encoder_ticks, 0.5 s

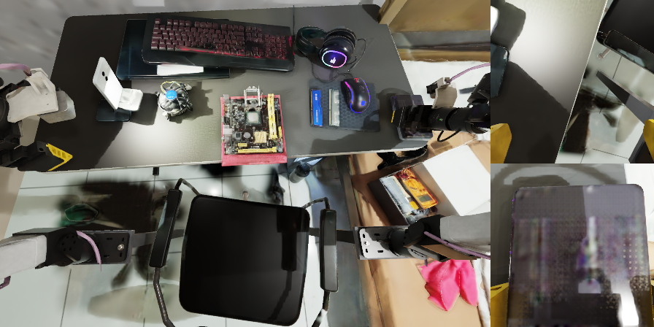R joints -25 100 47 -6 -14 -21, 364 -527 14, 55 1 -83, 0 -100 -1, 89. L joints 1 77 74 -83 13 68, 227 367 187, 8 -23 -97, -93 -38 1, 94. Camera 56 5 547, 29 -2 -96, -1 -100 1
1760,3191,2588,1979,1892,1810,89,2055,2923,2893,1106,2196,2824,94

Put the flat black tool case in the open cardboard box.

1757,3086,2624,1834,1890,1808,49,2055,2923,2893,1106,2196,2824,94
